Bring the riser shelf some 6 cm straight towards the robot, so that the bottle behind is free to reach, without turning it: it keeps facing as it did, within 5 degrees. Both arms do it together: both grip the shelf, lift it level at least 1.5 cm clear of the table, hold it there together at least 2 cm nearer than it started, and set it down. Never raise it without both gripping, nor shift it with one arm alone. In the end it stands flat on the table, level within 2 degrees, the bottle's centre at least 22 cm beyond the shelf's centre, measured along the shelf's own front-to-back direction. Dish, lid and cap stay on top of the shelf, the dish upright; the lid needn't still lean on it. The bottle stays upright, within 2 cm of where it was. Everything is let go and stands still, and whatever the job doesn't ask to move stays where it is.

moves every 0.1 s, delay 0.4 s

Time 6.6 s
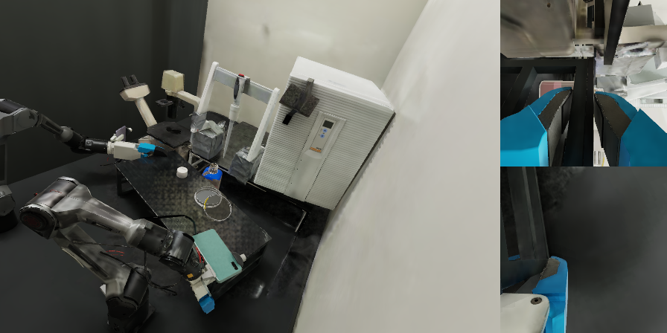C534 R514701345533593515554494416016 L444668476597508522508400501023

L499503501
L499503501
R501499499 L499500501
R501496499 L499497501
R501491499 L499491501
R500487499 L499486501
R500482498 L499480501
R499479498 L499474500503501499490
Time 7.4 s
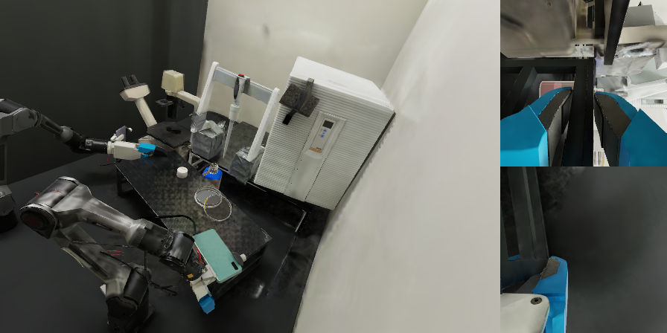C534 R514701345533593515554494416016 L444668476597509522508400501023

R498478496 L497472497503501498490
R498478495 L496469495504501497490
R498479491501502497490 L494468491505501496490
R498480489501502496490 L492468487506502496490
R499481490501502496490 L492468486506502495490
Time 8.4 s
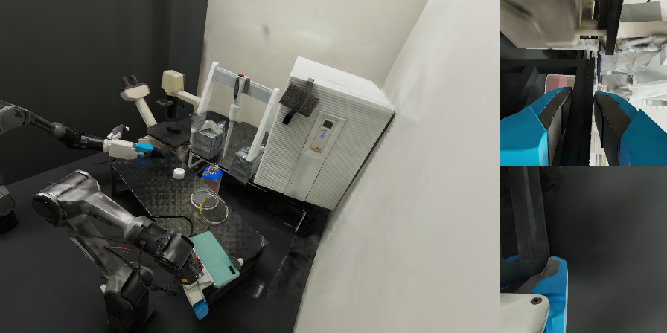C534 R509698339527595514556496417016 L441668472596516523515401506024

R509484504501502495490 L500468496507503493490
R510484505501502495490 L500467497507503493490
R510484505502502495490 L500467497507503493490
R510485504501502495490 L501469496507503493490
R511487503501502495490 L502470495506503494490
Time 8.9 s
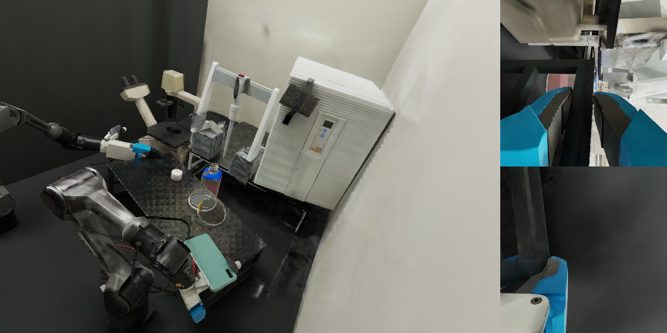C534 R508698337527595514556496417016 L440668470596517523516401506024

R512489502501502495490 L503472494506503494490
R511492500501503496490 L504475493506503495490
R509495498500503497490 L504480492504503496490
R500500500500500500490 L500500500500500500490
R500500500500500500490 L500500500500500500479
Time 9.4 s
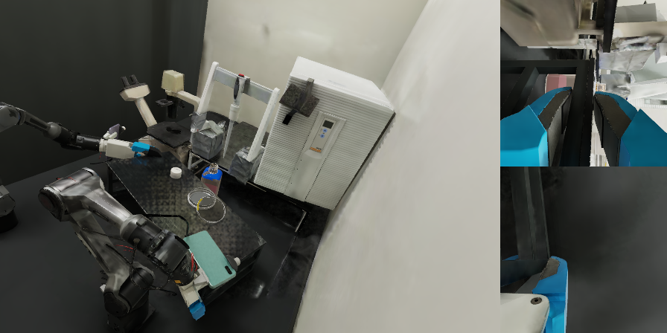C534 R507696338528595515556497417016 L439666471596515524514401505024

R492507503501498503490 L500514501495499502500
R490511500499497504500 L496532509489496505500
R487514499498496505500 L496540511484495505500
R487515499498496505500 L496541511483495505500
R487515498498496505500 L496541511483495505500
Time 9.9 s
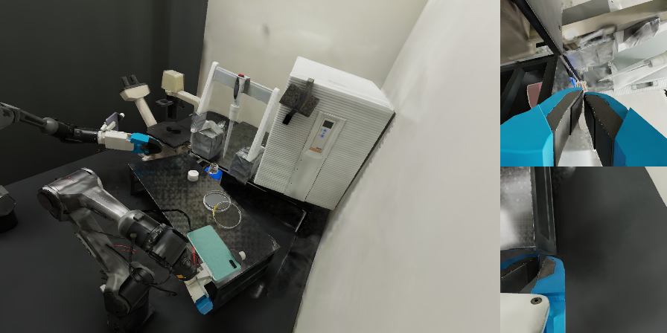C534 R513690339536592515554493416002 L439652471597505522510403480000

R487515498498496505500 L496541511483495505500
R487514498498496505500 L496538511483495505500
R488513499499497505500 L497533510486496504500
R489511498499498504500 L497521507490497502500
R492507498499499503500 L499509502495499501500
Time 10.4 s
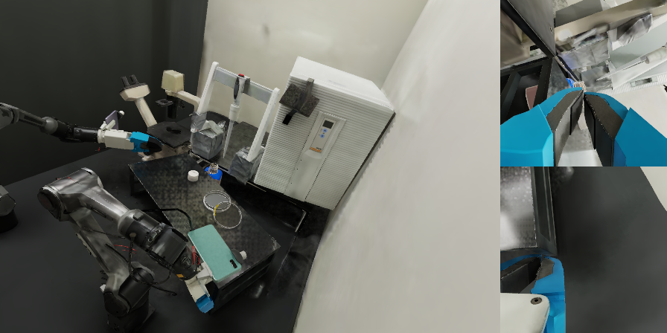C534 R514689339537592515553493415000 L439652471597505522510403477000

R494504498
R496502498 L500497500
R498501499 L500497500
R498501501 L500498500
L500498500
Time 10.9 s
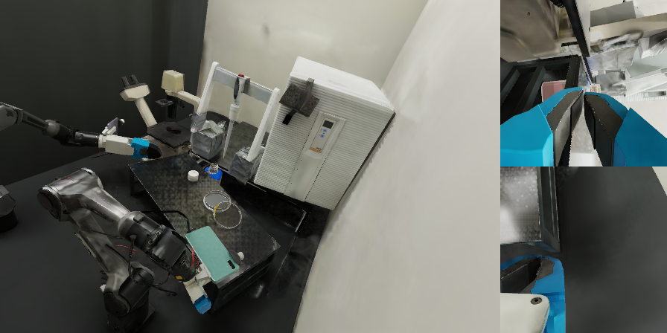C534 R512692339534593515555493417000 L438661473596512525515402491000

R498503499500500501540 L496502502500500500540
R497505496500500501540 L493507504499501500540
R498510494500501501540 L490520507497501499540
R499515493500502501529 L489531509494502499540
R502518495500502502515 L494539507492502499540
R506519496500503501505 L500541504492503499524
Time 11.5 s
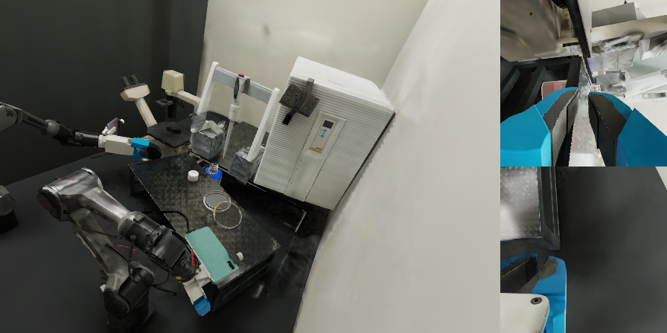C534 R511692338533593515555493417021 L437662473596513525515401492020

R510517498499503501500 L511531501492503499507
R511516501499503501500 L520521499492503498500
R513514504499504501500 L532509497493503498500
R514512506500504501500 L540503497494502498500
R513509506500503500500 L540501498495501498500
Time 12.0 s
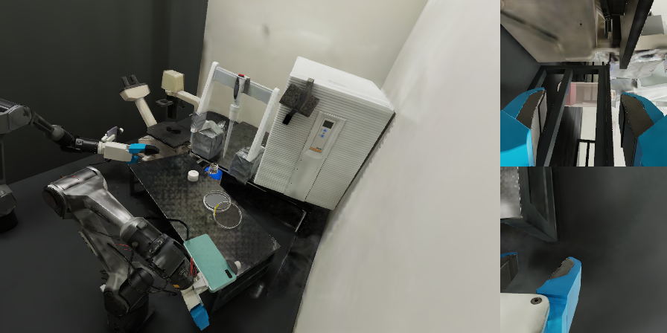C534 R510699337531594514555495416059 L434676477596515523515401503083

R512506506 L536500498496500499500
R510504505 L528500496
R508505503 L524500491
R506505501 L518500487500503499500
R504505500 L515500485500504499500
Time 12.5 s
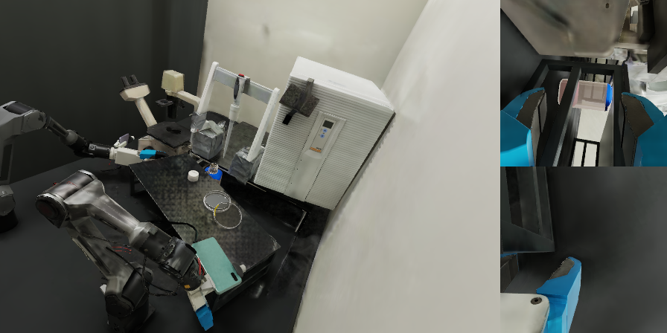C534 R513703339529595513553495415059 L445680478597516520514402511083

R503505500499502501460 L513500484501504499460
R502505499499501501460 L513499484501505500460
R503505497499501500460 L512500483501505500460
R500505498499500501474 L511496483501505498460
R496505503501500502485 L511489483501505497462
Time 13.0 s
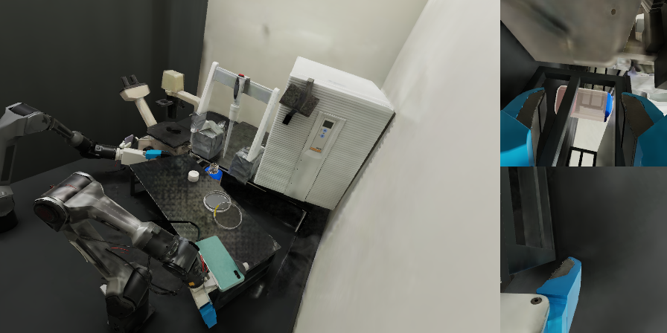C534 R515703341530594513552495415052 L449681481596517523514402514077

R496505503501500502485 L511482484501505495479
R496504503501500502485 L511479485501504494486
R496504503 L511479486501504494486
R496505503 L510479485501504494486
R496505503 L510479485501504494490
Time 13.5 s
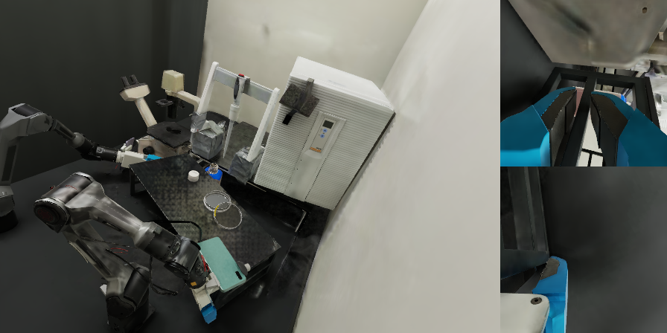C534 R517704339531594511551493414016 L449687480595522523519403514015

R496504503 L510480486501504494490
R496505503 L510480486501504494490
R496505503501500502540 L510479485501504494526
R496504503501500502540 L510479485501504494526
R495505504502500503537 L510480486501504495521
R491506506502500504517 L505488492501503497500
R490507507502500504500 L500490498
R490506506503501504500 L498491503
R490506506502501504500 L497491505
R490506506502501504500 L497492506
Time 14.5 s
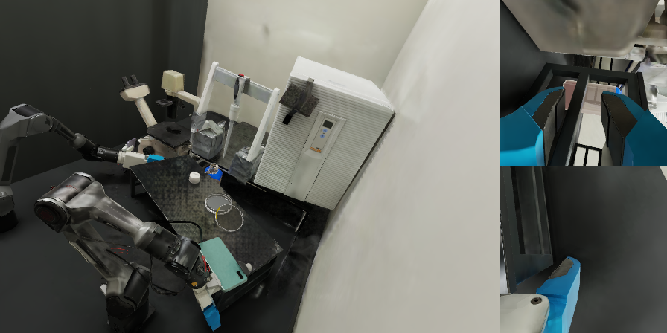C534 R519703338533594510551491415057 L452684476596519520516402513041

R491504506503501504500 L491492507501499498509
R491503506502501504500 L486493508501499498509
R494499505502501503500 L476491511503498498525
R496496506503501502500 L468491514504498498520
R499494505502501501500 L468483515507498498524
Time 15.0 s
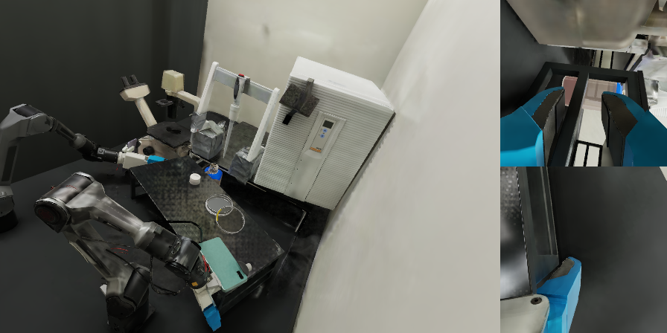C534 R519703339533594510551491415059 L453684475597518518516402513043

R502493505502501499500 L473489512508499501515
R505492505502502498500 L481504512507497505508
R507492505502502498500 L487507511506496506500
R507493505502502498500 L492508509505497505500
R507493505502501498500 L495511507504497505500
